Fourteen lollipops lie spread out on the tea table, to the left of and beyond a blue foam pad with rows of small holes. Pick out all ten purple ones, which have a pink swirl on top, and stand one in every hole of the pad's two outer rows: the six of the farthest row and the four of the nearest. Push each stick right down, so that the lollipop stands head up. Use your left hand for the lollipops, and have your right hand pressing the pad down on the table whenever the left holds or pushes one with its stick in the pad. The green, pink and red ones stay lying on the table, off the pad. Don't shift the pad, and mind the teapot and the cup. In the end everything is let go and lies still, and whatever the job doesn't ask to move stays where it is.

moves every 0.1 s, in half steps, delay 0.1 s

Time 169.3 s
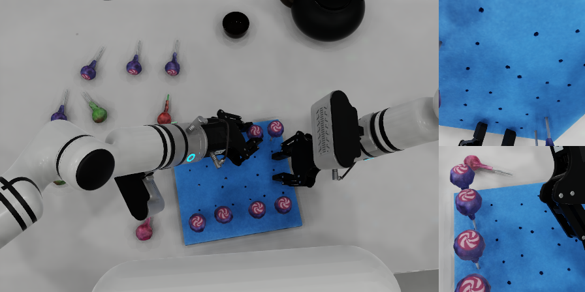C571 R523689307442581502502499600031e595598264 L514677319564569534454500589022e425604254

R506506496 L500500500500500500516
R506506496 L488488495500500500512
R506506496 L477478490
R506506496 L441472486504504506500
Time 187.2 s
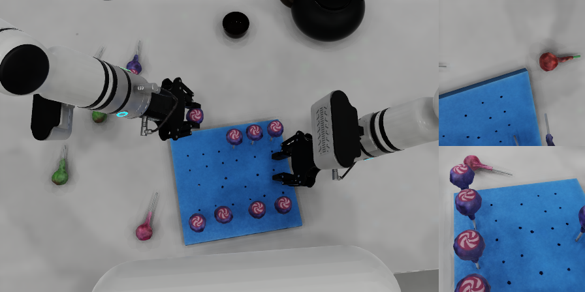C571 R523689307442581502502499600031e595598264 L491665320550585517500481598023e417588265

R506506496 L540524475475462482490
R506506496 L535528486485476487490
R506506496 L524528494492488493490
R506506496 L512528495496496498490
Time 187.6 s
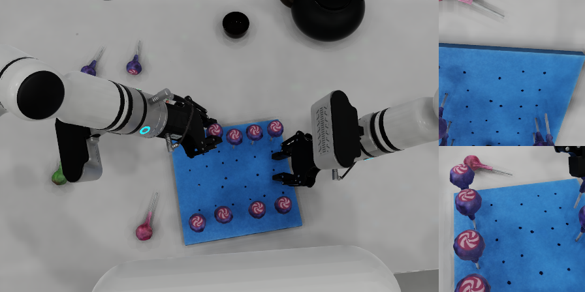C571 R523689307442581502502499600031e595598264 L498670316556582516474499597023e420595261

R506506496 L508520499
R504506496 L504514498
R506506496 L502506498
R506506496 L502504498
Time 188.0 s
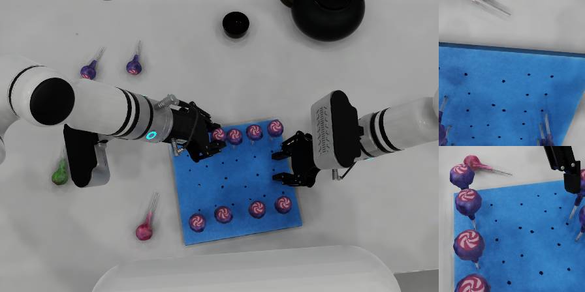C571 R523689307442581502502499600031e595598264 L499672316556582515474499597023e421596261

R506506496
R506506496
R506506496
R506506496
R506506496
R506506496
R506506496
R506506496 L500502500
R506506496 L500504498
R506506496 L500504498
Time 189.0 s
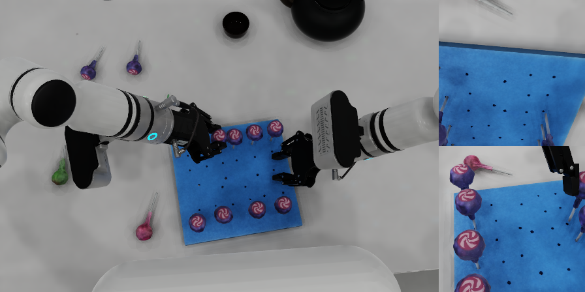C571 R523689307442581502502499600031e595598264 L499673315556581515474500596023e421597261

R506506496 L500504498
R506506496 L502504500
R506506496 L500504500
R506506496 L500504500
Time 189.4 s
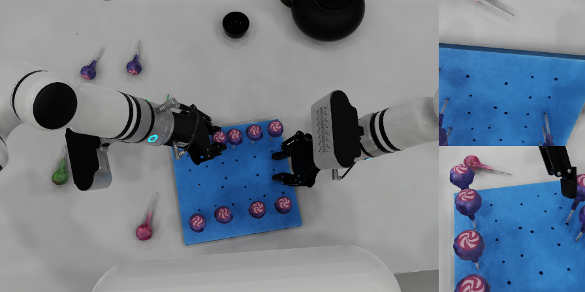C571 R523689307442581502502499600031e595598264 L499674315556581515474500596023e422597260

R506506496
R506506496 L502502500
R506506496 L502502500
R506506496 L500504500
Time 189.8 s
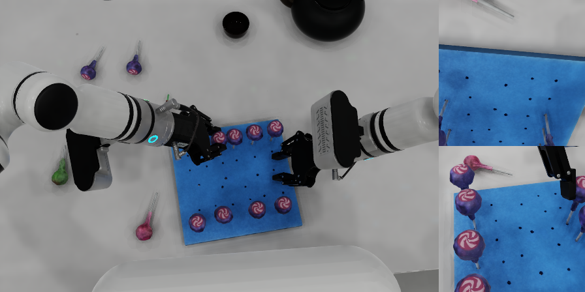C571 R523689307442581502502499600031e595598264 L499674315556581515474500596023e422597260

R504506496
R506506496 L500504500
R506506496 L500506500
R506506496 L500508498
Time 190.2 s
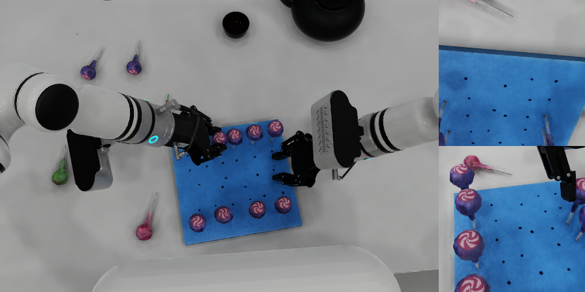C571 R523689307442581502502499600031e595598264 L499675315556581515474500597023e422598260

R506506496 L500508500
R506506496 L500508500
R506506496 L500508500
R506506496 L500504500
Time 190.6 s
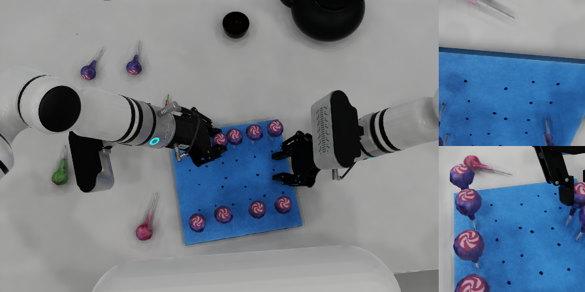C571 R523689307442581502502499600031e595598264 L500677315556581515474500596023e423598260

R506506496
R506506496
R506506496
R506506496
R506506496
R506506496
R506506496
R506506496 L500500500500500500515
R506506496 L500500500500500500515
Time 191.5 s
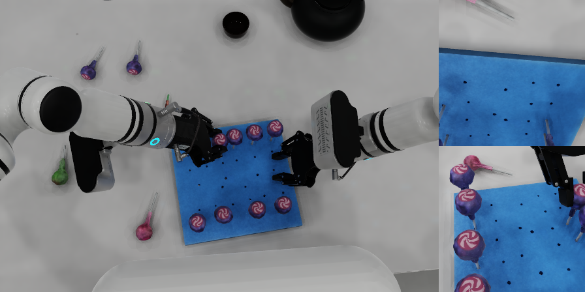C571 R523689307442581502502499600031e595598264 L500677315556581515474500596024e423598260

R506506496 L490486499500500500512
R506506496 L482474497
R506506496 L462464506509512511500
R506506496 L447460513517524519500
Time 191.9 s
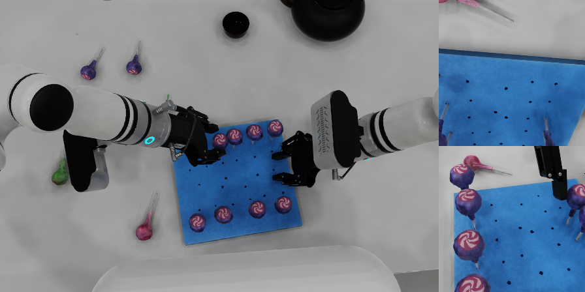C571 R523689307442581502502499600031e595598264 L496673314555582515477498597037e420595261

R506506496 L438464524528540534509
R506506496 L438474528535552544509
R506506496 L444484534539558547506
R506506496 L446490537539558547500
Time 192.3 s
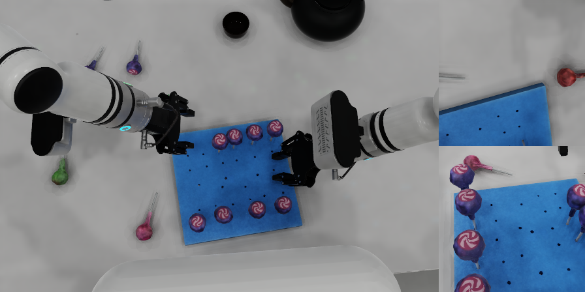C571 R523689307442581502502499600031e595598264 L486669318539590518509477597045e417588265

R506506496 L448496535539556547500
R506506496 L452498537539558547500e503490508
R506506496 L454504537539558547500e502500500
R506506496 L456510533537556546500
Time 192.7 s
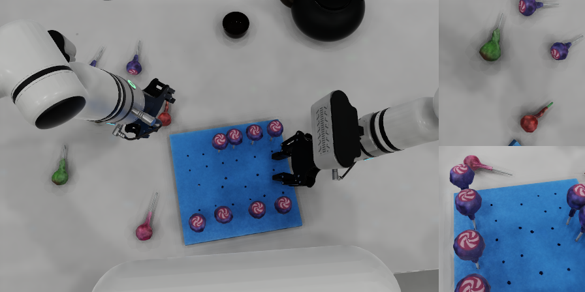C571 R523689307442581502502499600031e595598264 L475669326518593532557464574045e417584269

R506506496 L460514531537558544500
R506506496 L461512538539558545500
R506506496 L457520537539556545500
R506506496 L460526535537556544500e486534463
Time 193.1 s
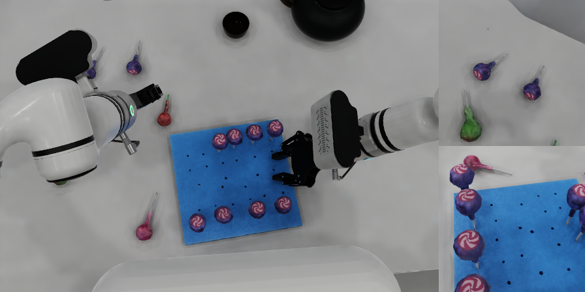C571 R523689307442581502502499600031e595598264 L465672333505585553591474533045e416585267

R506506496 L466532530532550538500e489542457
R506506496 L473536520528542532500
R506506496 L483534511517526521500
R506506496 L494530504507514510500
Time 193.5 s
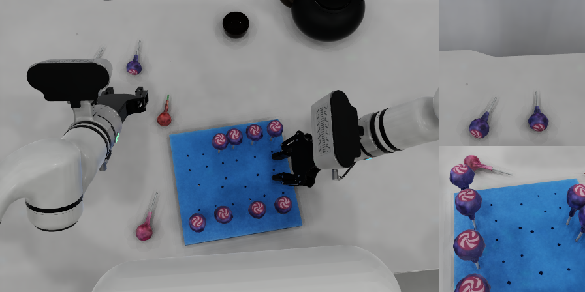C571 R523689307442581502502499600031e595598264 L458678339504573569600497497045e414591261

R506506496 L502514502504506502500e503518482
R506506496 L502506498e499512486
R506506496
R506506496
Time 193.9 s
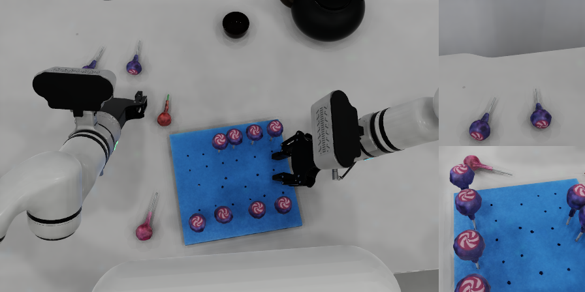C571 R523689307442581502502499600031e595598264 L458681339505571570600501493045e415594258

R506506496
R506506496
R506506496
R506506496
R506506496 L502506526
R506506494 L505512550
R506506496 L509518571
R506506496 L515524575
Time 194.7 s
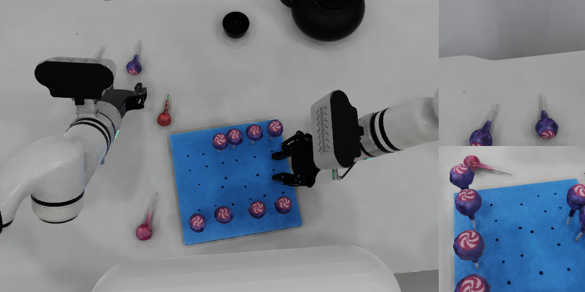C571 R523689307442581502502499600031e595598264 L457684347504571570600500494045e420595262

R506506496 L514524563e557514520
R506506496 L517522547e553516511
R506506496 L515522523500500498489
R506506496 L513514515500502500489
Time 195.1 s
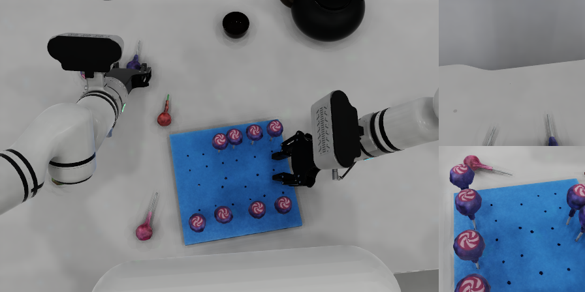C571 R523689307442581502502499600031e595598264 L458689357504571570600500494044e428596265

R506506496 L509506509500502500470
R506506494 L504498504500502500476
R506506496 L504498500500500500485
R506506496 L500498502500500500490
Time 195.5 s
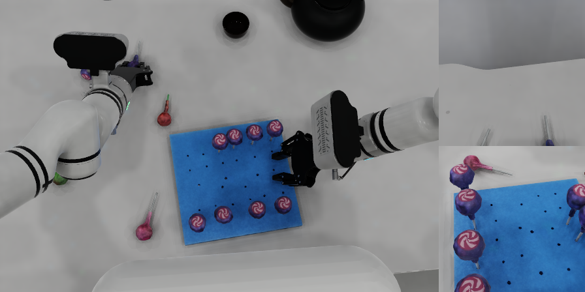C571 R523689307442581502502499600031e595598264 L459690358505571570600500493023e431597266

R506506496 L500498502500500500490
R506506496 L500498502500500500490
R506506494
R506506494
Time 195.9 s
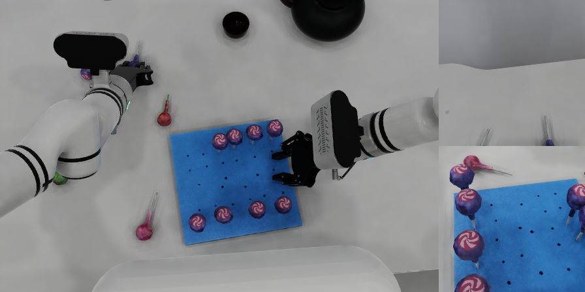C571 R523689307442581502502499600031e595598264 L459690358505571570600500493023e430596266

R506506496
R504506496
R506506496
R506506496
R506506494
R506506494
R506506496 L500476494
R506506496 L503454488498498496490
R506506496 L500440470490484475490
R506506494 L497438456481472457490
R506506494 L502442444469464446490
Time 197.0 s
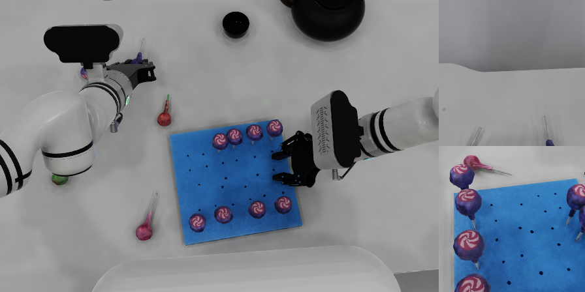C571 R523689307442581502502499600031e595598264 L463679352512574566598482502023e420590266

R506506496 L506448436464460444490
R506506496 L514454437459456445490e451472481
R506506496 L520462437455454449490e465486480
R506506494 L522480433451450451490
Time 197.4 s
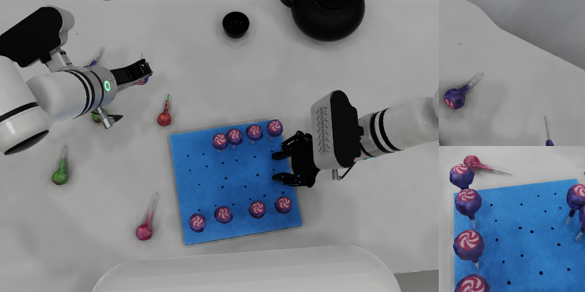C571 R523689307442581502502499600031e595598264 L467670341525582551582455534023e410582265

R506506494 L526482438451448455490
R506506496 L530484444451446459490
R506506496 L534486446452446461490
R506506494 L535492450454442463490
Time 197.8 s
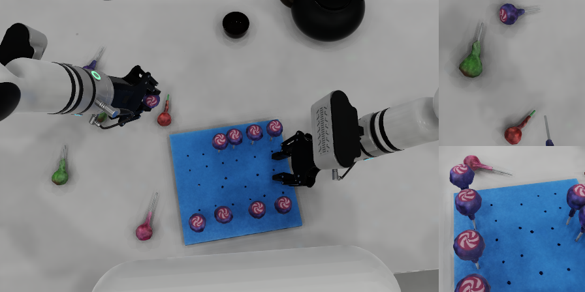C571 R523689307442581502502499600031e595598264 L474666328538587531540455580023e408582263

R506506494 L539496448452440465490
R506506496 L547500451454440465490e511540481
R506506496 L551504457456440467490e514548475
R506506494 L551514461462446471490
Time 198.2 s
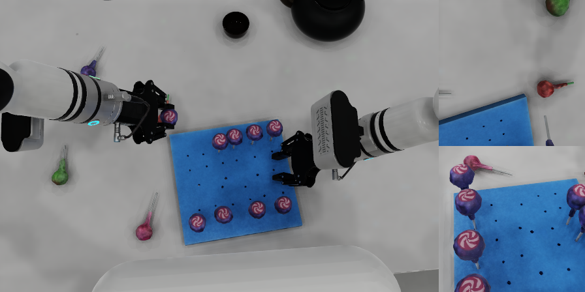C571 R523689307442581502502499600031e595598264 L481665320547586522496477597022e409586261

R506506494 L550516471470450474490
R506506496 L543522483481466481490
R506506496 L537526490489480487490
R506506496 L524526496494488496490
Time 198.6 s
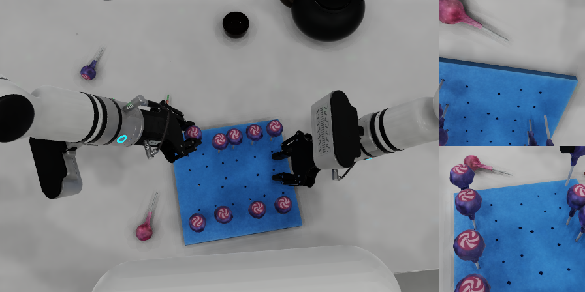C571 R523689307442581502502499600031e595598264 L490668315553582521465499594022e412593257

R506506494 L516524497
R506506494 L508516501
R506506496 L502512502
R506506496 L500506502
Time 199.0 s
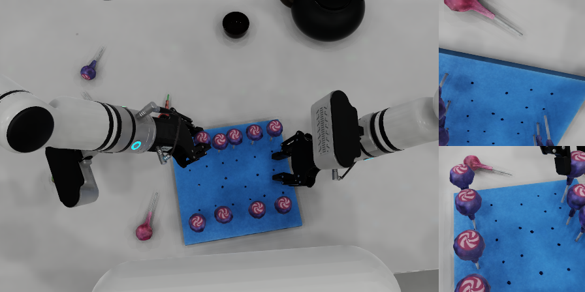C571 R523689307442581502502499600031e595598264 L493672314553582522462500592022e415596256

R506506494
R506506494
R506506496
R506506496
R506506494
R506506494
R506506496
R506506496 L500504498
R506506494 L500506498
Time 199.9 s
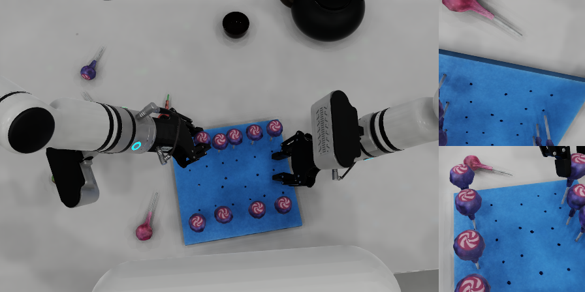C571 R523689307442581502502499600031e595598264 L493673314553582522461501592022e415596256

R506506494 L500508498
R506506496 L500506500
R506506496 L500506500
R506506496 L498506500
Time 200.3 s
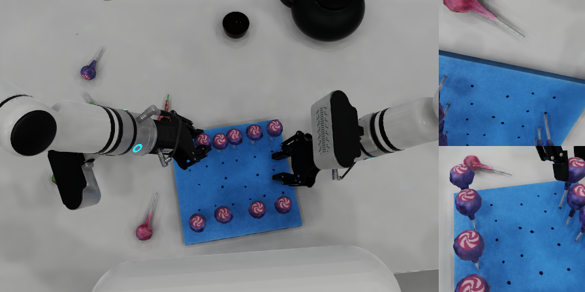C571 R523689307442581502502499600031e595598264 L493674314553582522461501592022e415597255

R506506494 L498504500
R506506494 L500504500
R506506496
R506506496 L500504500
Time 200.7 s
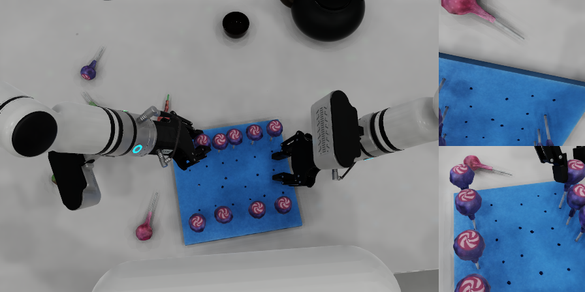C571 R523689307442581502502499600031e595598264 L493675314553582522461501592022e416597255

R506506494
R506506494 L500504500
R506506496
R506506496 L500504500
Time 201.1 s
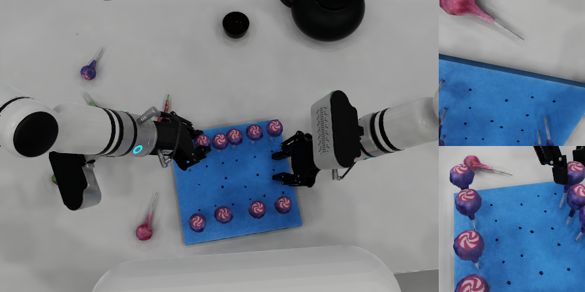C571 R523689307442581502502499600031e595598264 L493675314553582522461501592022e416597255

R506506494 L500504500
R506506494 L500506500
R506506496 L500508500
R506506496 L500508498
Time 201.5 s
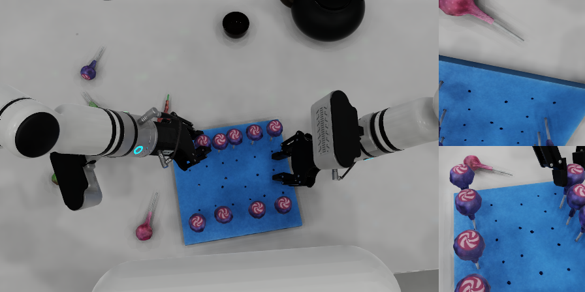C571 R523689307442581502502499600031e595598264 L493676314553582522461501592022e416598255

R506506494 L500508498
R506506494 L500508498
R506506496 L500506500
R506506496
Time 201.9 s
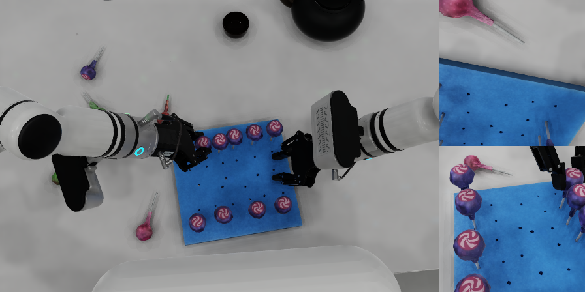C571 R523689307442581502502499600031e595598264 L493677314553582522461501592022e417598255

R506506494
R506506494
R506506496
R506506496
R506506494
R506506494 L500500500
R506506496
R506506496
R506506494
R506506494 L500500500500500500516
R506506496 L500498500500500500516
